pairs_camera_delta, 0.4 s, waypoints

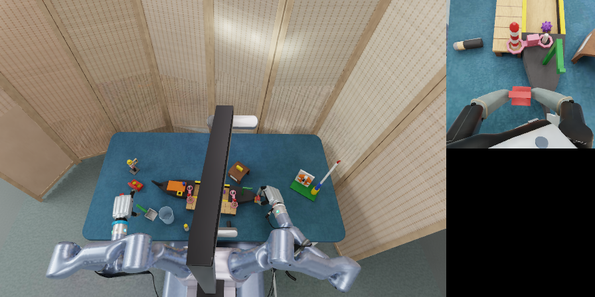R 178 252 1260, -62 37 70, 9 -85 52, 23, tips 3 76 131, 5 123 137, -7 87 84, -25 86 81, -44 91 80. L -420 264 1207, 26 9 96, -18 -97 14, 98, tips -2 38 136, -2 153 144, 11 83 87, 29 83 82, 48 89 80. Camera 1333, 2 -55 -83

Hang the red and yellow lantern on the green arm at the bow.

R: position x=-6 y=-10 z=+1 rotation rx=-2.8 ry=+0.0 rz=+0.5 grip=-23 thumb thumb_x=+0 thumb_y=+0 thumb_z=+0 index index_x=+0 index_y=+0 index_z=+0 | L: grip=+1 thumb thumb_x=+0 thumb_y=+0 thumb_z=+0 index index_x=+0 index_y=+0 index_z=+0
